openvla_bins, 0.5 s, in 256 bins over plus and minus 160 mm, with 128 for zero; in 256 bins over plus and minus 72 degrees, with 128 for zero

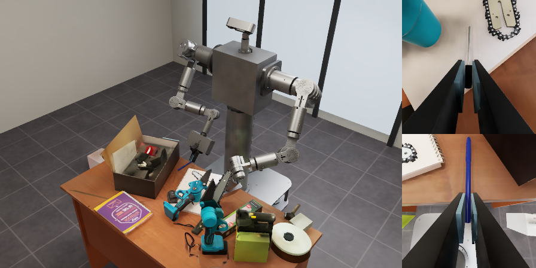R -48 144 2120, -40 91 10, -73 -39 56, 6. L 70 319 1831, -34 49 80, 84 -23 50, 8. Camera 1330, 0 -83 -56

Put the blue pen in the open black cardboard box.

126 123 122 128 128 128 0 128 128 128 128 128 128 0
